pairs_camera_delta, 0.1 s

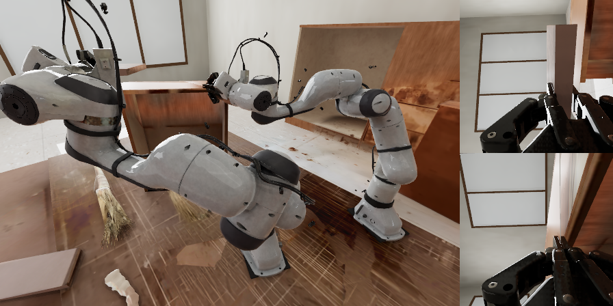R -107 -298 882, -64 -37 67, 1 87 49, 3. L -397 -253 618, -13 -51 85, 0 86 51, 21. Camera 823, 0 -86 -51

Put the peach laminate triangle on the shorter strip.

R: position x=-4 y=+5 z=+6 rotation rx=+0.5 ry=-0.4 rz=+0.2 grip=-2 | L: position x=+0 y=+0 z=+0 grip=-21
